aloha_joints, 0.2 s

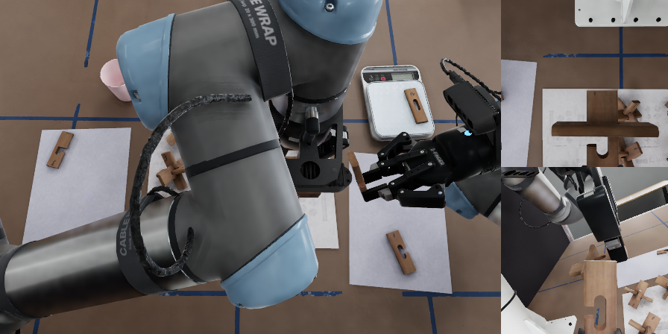R joints 46 -71 84 29 144 50, 348 -206 271, -26 90 -34, 91 11 -41, 28. L joints -29 -160 -94 -59 -112 111, 375 -85 299, -5 0 -100, 0 100 0, 28. Camera 182 -25 809, 34 -1 -94, 0 -100 1
[-0.502, -2.790, -1.640, -1.033, -1.947, 1.932, 0.32, 0.810, -1.247, 1.473, 0.506, 2.507, 0.880, 0.32]

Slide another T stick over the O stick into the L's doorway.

[-0.502, -2.790, -1.640, -1.033, -1.947, 1.932, 0.00, 0.734, -1.151, 1.337, 0.741, 2.386, 0.597, 0.00]
